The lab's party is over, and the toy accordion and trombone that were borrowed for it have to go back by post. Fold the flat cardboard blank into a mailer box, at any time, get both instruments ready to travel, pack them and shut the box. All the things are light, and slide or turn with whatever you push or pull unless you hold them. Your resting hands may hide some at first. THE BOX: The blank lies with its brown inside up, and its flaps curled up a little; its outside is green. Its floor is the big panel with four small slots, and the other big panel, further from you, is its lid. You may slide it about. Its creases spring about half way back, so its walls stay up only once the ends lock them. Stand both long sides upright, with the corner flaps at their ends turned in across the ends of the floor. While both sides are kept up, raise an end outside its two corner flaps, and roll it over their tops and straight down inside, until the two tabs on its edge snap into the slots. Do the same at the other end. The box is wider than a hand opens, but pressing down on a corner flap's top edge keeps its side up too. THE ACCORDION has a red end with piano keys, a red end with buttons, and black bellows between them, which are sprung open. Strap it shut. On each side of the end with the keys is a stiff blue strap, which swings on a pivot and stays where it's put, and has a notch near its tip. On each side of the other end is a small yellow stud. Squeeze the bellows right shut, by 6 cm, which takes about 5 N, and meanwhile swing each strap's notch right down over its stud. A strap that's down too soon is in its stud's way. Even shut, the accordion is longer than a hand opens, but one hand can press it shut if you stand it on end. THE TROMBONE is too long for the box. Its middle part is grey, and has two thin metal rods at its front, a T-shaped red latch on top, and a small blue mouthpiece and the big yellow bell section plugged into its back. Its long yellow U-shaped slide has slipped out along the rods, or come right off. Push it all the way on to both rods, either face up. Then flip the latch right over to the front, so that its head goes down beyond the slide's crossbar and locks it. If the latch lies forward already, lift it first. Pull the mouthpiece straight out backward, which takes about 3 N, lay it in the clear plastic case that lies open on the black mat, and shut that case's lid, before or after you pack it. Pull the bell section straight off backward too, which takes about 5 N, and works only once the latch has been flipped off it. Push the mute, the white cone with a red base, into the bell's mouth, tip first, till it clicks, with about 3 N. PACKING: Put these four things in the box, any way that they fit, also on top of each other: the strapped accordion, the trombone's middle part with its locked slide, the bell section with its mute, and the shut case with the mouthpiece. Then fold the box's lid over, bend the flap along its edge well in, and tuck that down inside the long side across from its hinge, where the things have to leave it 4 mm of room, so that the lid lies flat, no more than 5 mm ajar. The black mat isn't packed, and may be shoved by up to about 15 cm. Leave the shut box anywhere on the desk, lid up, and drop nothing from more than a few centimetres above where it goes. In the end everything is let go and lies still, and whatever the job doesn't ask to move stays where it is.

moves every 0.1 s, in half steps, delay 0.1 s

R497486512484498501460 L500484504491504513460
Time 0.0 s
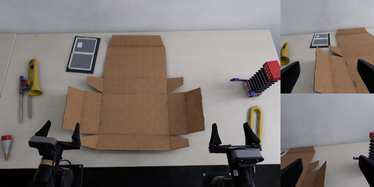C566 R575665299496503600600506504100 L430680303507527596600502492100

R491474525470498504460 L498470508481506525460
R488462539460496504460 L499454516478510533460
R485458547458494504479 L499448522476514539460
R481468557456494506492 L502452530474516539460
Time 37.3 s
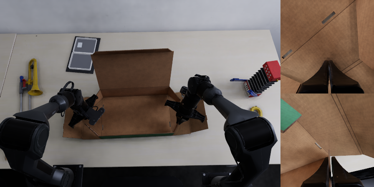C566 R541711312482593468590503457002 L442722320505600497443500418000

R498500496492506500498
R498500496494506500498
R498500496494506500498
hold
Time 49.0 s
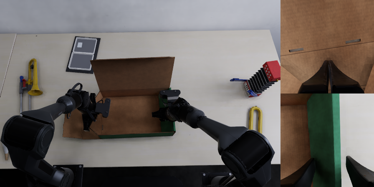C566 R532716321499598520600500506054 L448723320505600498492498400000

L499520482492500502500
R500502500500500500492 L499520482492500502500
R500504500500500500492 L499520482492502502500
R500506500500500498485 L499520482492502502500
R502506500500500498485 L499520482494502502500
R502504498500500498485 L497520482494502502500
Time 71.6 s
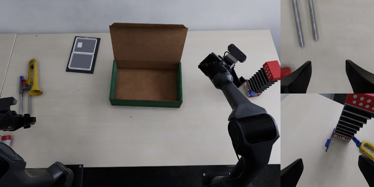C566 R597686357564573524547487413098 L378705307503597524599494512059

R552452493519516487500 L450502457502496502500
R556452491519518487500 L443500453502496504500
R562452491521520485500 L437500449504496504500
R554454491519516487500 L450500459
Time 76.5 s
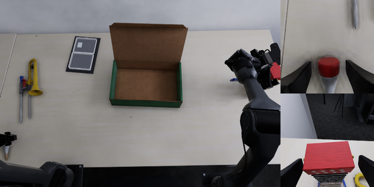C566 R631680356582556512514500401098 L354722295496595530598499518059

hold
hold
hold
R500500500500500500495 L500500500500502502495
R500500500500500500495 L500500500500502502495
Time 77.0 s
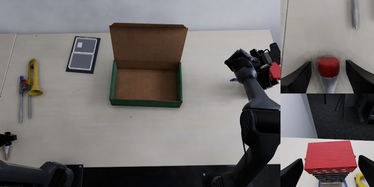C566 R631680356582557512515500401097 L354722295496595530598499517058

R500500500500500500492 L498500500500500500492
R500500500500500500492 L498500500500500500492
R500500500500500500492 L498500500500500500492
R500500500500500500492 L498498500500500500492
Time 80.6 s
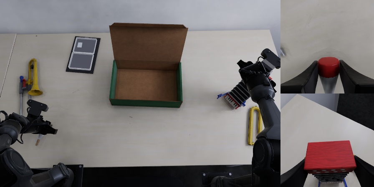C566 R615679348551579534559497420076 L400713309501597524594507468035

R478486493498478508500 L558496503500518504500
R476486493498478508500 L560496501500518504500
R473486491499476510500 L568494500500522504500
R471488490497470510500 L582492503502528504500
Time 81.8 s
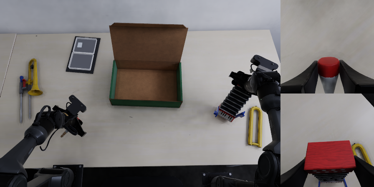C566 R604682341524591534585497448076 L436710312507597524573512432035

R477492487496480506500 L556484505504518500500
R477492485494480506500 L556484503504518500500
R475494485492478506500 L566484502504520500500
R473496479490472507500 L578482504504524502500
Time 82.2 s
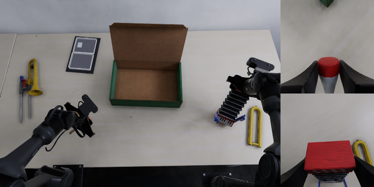C566 R602683338517593532590498457076 L445707313510596526565513425035

R479494485494480504500 L556488503502516502500
R477494485494480504500 L556490503500514502500
R475496483492478504500 L564490500500516502500
R471500480490474507500 L578488502502520500500
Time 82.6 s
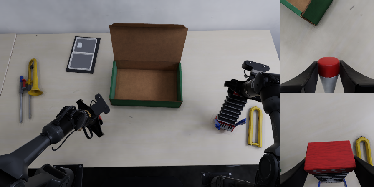C566 R598685335511596526595497470076 L458704314513596526555515418035

R477498485492480506500 L554492501502514500500
R475502483490482507500 L554492501502514502500
R475506481486484505500 L564492502502516502500
R471514478480484505500 L578488504504518502500
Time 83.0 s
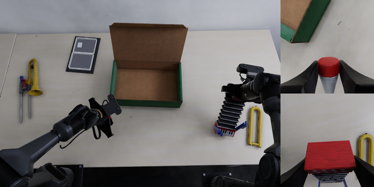C566 R596686331506598521598498479076 L468703315516595527548516414035

R475510485484488505500 L556492503502512500500
R478512497486490505500 L556494501502512500500
R482512507488492505500 L564496500502514502500
R483516511486492507500 L578494500504516502500
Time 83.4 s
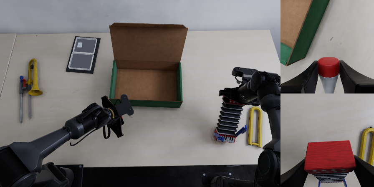C566 R594689328504599511599497485076 L479702315519595527540518410035

R484514509488494505500 L556494501502512502500
R487516517490496505500 L556496503502510500500
R489520523490498505500 L564500502502512502500
R492524529488498505500 L580500502504514500500
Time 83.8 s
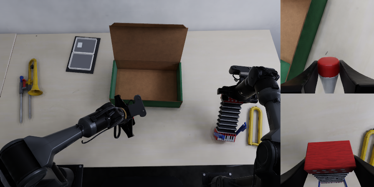C566 R593691331503600506599498488076 L491701315521594527533519408035

R489518521490498505500 L556500501504510500500
R489520521492498504500 L556502503504510502500
R489524523492500504500 L564504504504510502500
R492528529492500504500 L580506506504512500500
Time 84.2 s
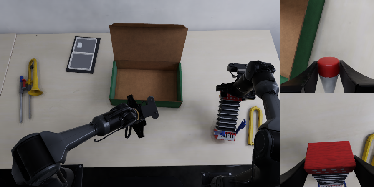C566 R594695334502600501599498489076 L502701315523594527527521406035

R489522521494500504500 L556504503504508500500
R489522521 L556508505504508502500
R491524523496500504500 L562514507504510502500
R491530527494500504500 L577516510504512502500
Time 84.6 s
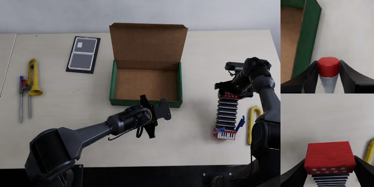C566 R594699338502600497599498489076 L514703316525593527521522405035

R491522521 L554512507504508500500
R489522521 L553516509504508502500
R491524521496500502500 L559522513506510502500
R491530525 L573528514506510502500
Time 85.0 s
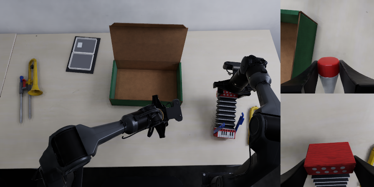C566 R594704340501600494599498489076 L525706317526593528516524404035

R491522521496500502500 L551520509504508502500
R491522521 L549524513504508502500
R491524521 L549528517506508502500
R491526523500502502500 L551532521506508502500
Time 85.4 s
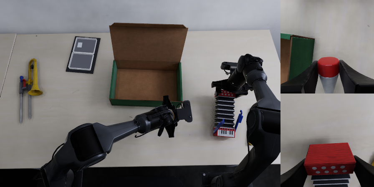C566 R594709342501600491599499489076 L535711319527592528512526404035

R491524521 L545528516506508502500
R491526523500502502500 L527522511504506502500
R491526525 L510518505
R491526525 L502514504
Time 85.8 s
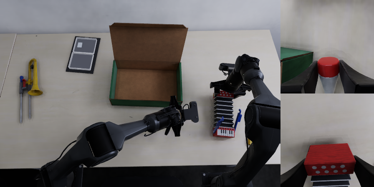C566 R594714344500599487599499489076 L541718321527592529509527404035

R493522522 L502510504
R493514522 L504504504
R491506519 L504506504
R491500519 L504510504
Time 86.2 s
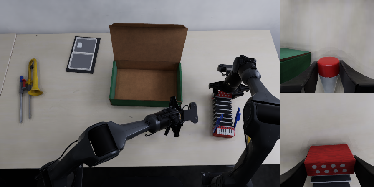C566 R594717344500599487599499489076 L541719321526592529508527404035

R491498519 L504514504
R491498517 L502518502
R491498517 L500514502
R491498517 L498508502
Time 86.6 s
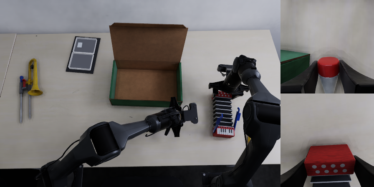C566 R594717344500599487599499489076 L542722321527592529508528404035

R493498516 L498504500
R495498512
R498498508 L498504500
R498498504 L498504500
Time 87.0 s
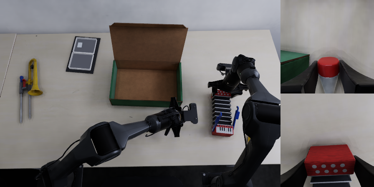C566 R594717346500599489599499489076 L542722322527592529508528404035

L496502500
L496502500
L496504498
L496504498
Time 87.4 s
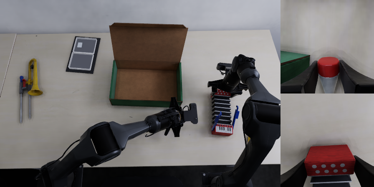C566 R593717347500599489599499489076 L542722322528591530508529405035

L496502500
L496502500
L496502500
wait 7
R500500500500500500518 L498502498500500500515
R500500500500500500518 L498502498500500500515
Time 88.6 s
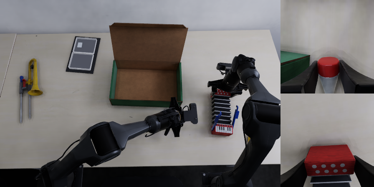C566 R593717347500599489599499488080 L542722322528591530508529405037

R500500500500500500510 L502498500500500500509
L504498502
R500470500504500498500 L496470492
R500440500508500498500 L485444483
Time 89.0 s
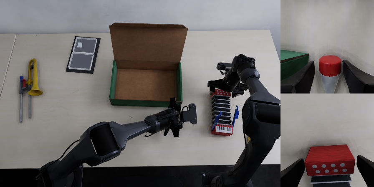C566 R593717347500599490599499488093 L541722321527592530507529404048

R486414471514500499500 L456420470498498500500
R473402437518498499500 L438402463496496498500
R472416421518498499500 L429416480498496498500
R478434423518498499500 L428436500498496500500
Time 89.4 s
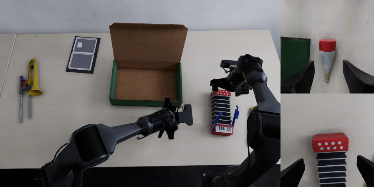C566 R591703342501600498599499488093 L533712317524593528508527404049

R484444433518500501500 L427450516498494502500
R489464455512500501500 L447464519
R493468450514500499500 L447468523
R497468440516500499500 L442470529502496500500
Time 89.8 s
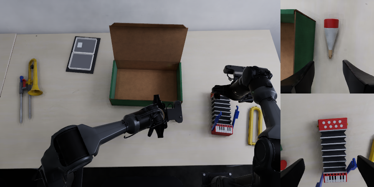C566 R588693332500600508599501488093 L521706317521594527509526404049

R498462428520498499500 L430468536502496500500
R497472448514498499500 L452472529
R501480444514498497500 L449474527502496500500
R504486434516498497500 L442474529502496502500
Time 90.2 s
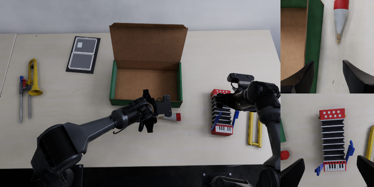C566 R587687322501598518599501488093 L511703322519594528510526404049

R504484420518498497500 L428474536502496502500
R503490442514498497500 L446478529
R503502440512498495500 L446480529502496500500
R502510432512500495500 L440480531500496502500
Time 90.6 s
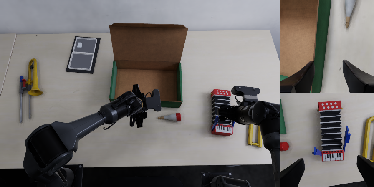C566 R587684310502596527599501488093 L499701326515595528511527404049

R501516418514500495500 L428478538500494502500
R503514440510498495500 L448480529
R502510470506498498500 L447482527502498502500
R502504492 L440484531502498502500
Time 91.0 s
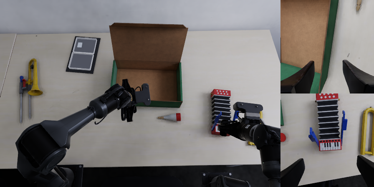C566 R587685300504595532599500488093 L490700331512595528512526404049

R502504498 L426484536502496502500
R502504498 L443484527
R502506498 L445484527502496502500
R502504498 L438484529
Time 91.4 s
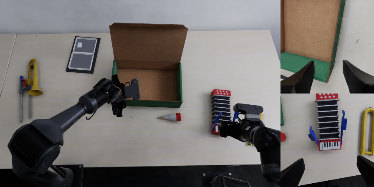C566 R587686299504594533599500488093 L479699335509596528513526404049

L424484534500496502500
L445484527
L445486525502498502500
L438484529502496502500
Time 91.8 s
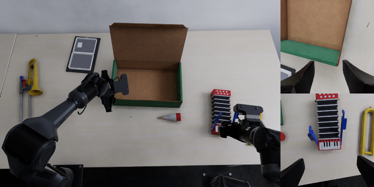C566 R587686299504594534599500489093 L468699340506596526514525404049

L426482536502496502500
L443484527
L446482529504498502500
L440482535504496502500
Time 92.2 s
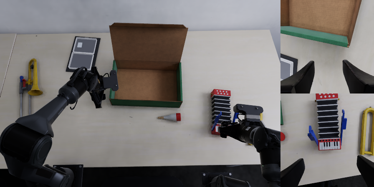C566 R587686299504594534599500489093 L456699343503597525514524404049

L426480540
L446482533504498500500
L446486531502498502500
L438490533
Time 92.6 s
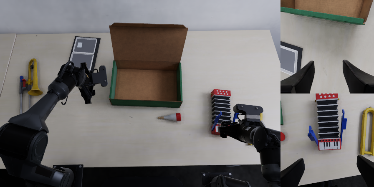C566 R587686299504594534599500489093 L446697347501597526515525404049

L424490538500496502500
L442490531
L444492531502498502500
L436492532502498502500
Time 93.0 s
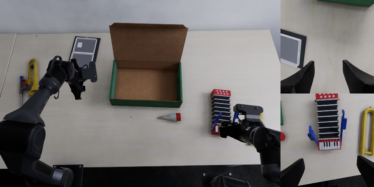C566 R587686299504594534599500489093 L436697351499597525516524404049

L422492536500498502500
L442490529
L441492527
L433494528502498502500
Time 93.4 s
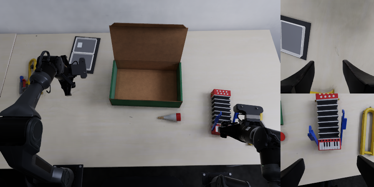C566 R587686299504594534599500489093 L425697355497597524516524404049

L422494532
L439494525502498502500
L437494526
L431496526500498500500
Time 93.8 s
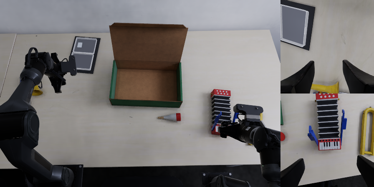C566 R587686299504594534599500489093 L414698358496597523517524404049

L419496528500498502500
L437496522
L437496520
L429498520502498502500
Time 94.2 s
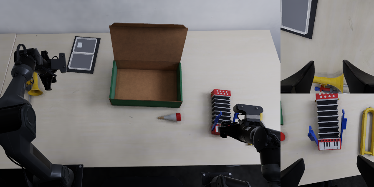C566 R587686299504594534599500489093 L403699360495597522517522404049

L415500521
L435498518
L437500516
L429500516502498500500
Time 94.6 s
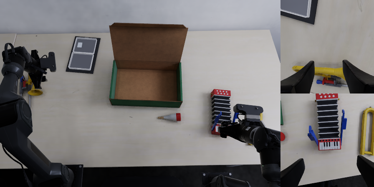C566 R587686299504594534599500489093 L391700362493598521518522404049

L419504517500498502500
L435500512
L434502510
L426504508
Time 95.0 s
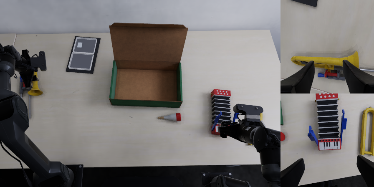C566 R587686299504594534599500489093 L380702364493598520519521404049

L420506508
L434504506
L444504505502498502500
L452502507
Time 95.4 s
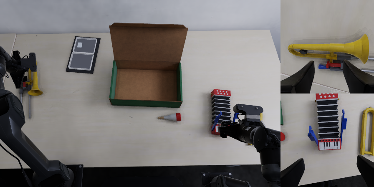C566 R587686299504594534599500489093 L369704364492598519519521404049

L456500506
L460500504
L464498502
L470496504
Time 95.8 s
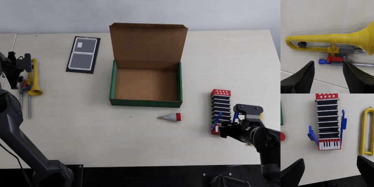C566 R587686299504594534599500489093 L363706364492598519519520404049

L474496505
L476496505
L476496505
L476496505
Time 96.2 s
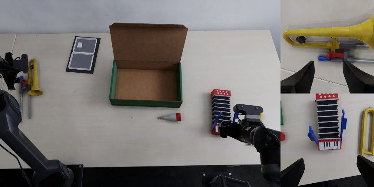C566 R587686299504594534599500489093 L360707363492598519519520404049

L482494505
L488492507
L492490506
L492490506
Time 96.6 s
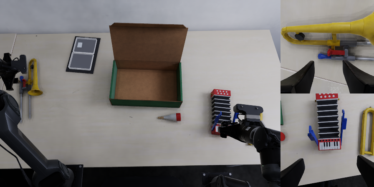C566 R587686299504594534599500489093 L358708363492598519519520404049

L492490506
L492490506
L494492504
L498496502
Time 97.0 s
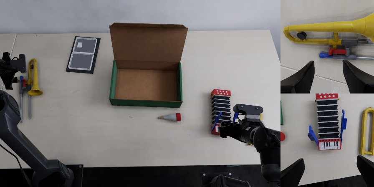C566 R587686299504594534599500489093 L357707364492598520519521404049

hold
hold
hold
R500530502492500500492 L500522504494500498471
R500560506486500501492 L500542506490498497471
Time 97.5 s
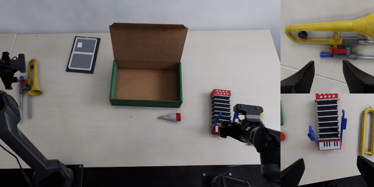C566 R587686299504594534599500489091 L357707364492598520519521404042

R500566508486500501500 L500548506488498495484
R504558532486500501500 L500548502488498495500
R507548554486500501500 L500544502490498497500
R510536574486500499500 L500538502492498498500
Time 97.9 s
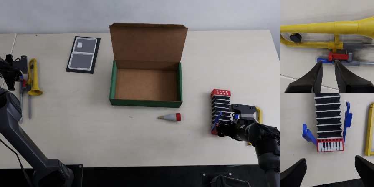C566 R587697302502597524599501488086 L357715365496599514521515403021

R513528583486500499500 L500534502492498498500
R513530583486500499500 L500520502
R512538579484498499500 L500510502
R510550570486498499500 L502502500
